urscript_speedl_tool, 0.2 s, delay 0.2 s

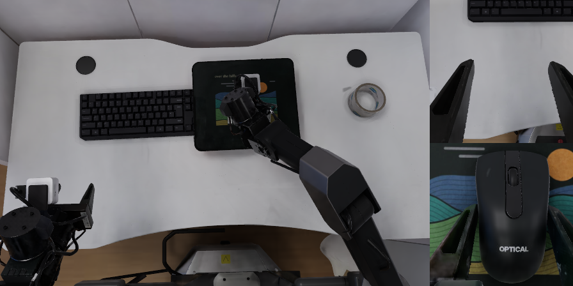R 81 862 291, -2 77 64, 100 0 3, 57. L -278 685 53, -2 68 73, 100 0 2, 59. Camera 945, 0 98 21, 100 0 0

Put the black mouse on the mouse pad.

speedl(in_tool([0.005, 0.000, -0.012, 0.00, -0.02, 0.00]), a=5) # right
rq_move(18) # right
speedl(in_tool([0.000, 0.000, 0.000, 0.00, 0.00, 0.00]), a=5) # left
rq_move(89) # left
